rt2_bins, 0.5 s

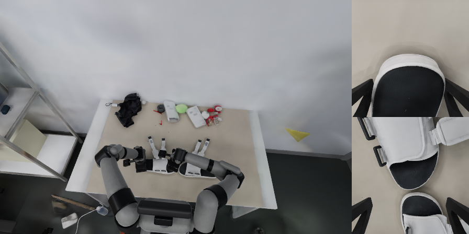R 342 -2 124, 3 18 -98, 98 -18 0, 90. L 347 215 22, 6 3 -100, 97 25 7, 83. Camera -98 -26 1292, 57 3 -82, 9 -100 3

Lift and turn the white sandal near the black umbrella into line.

0 128 128 128 128 128 128 0 128 130 134 126 128 129 0
